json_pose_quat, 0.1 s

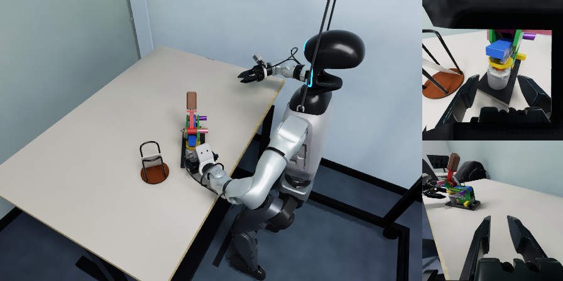R 320 -235 145, 66 73 -18, 74 -67 1, 29. L 293 165 68, 83 -50 -25, -52 -86 1, 72. Camera -94 711 843, 35 -59 -73, -86 -52 1
{"right": {"position": [0.320, -0.235, 0.145], "rotation": [0.255, -0.701, -0.313, -0.587], "gripper": 0.029}, "left": {"position": [0.293, 0.165, 0.068], "rotation": [0.167, 0.763, -0.211, 0.588], "gripper": 0.072}}

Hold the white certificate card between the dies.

{"right": {"rotation": [0.256, -0.702, -0.312, -0.587], "gripper": 0.028}, "left": {"position": [0.295, 0.159, 0.063], "rotation": [0.169, 0.763, -0.215, 0.586], "gripper": 0.074}}
